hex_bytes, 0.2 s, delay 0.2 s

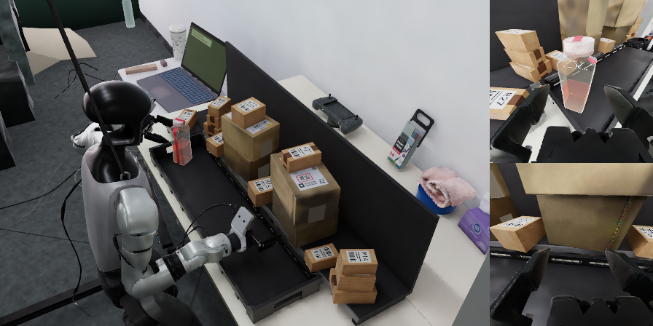R 51 919 845, 81 13 58, 58 2 -82, 82. L -253 882 1226, 94 26 -23, -23 -1 -97, 82. Camera 994, -1 64 77, 100 1 0

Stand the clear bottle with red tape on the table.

8008008008008008000007F680085B7CC7F3808000
